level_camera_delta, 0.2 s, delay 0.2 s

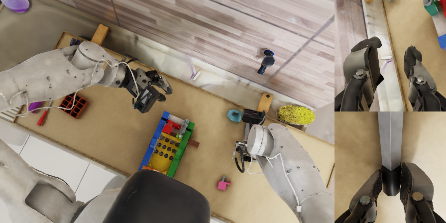R 262 1021 78, -1 100 -1, 98 0 -19, 22. L -5 880 246, 83 53 -17, -50 60 -63, 26. Camera 1060, 0 98 21, 100 0 0

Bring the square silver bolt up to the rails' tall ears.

R490454503500501508478 L502501499486476493506
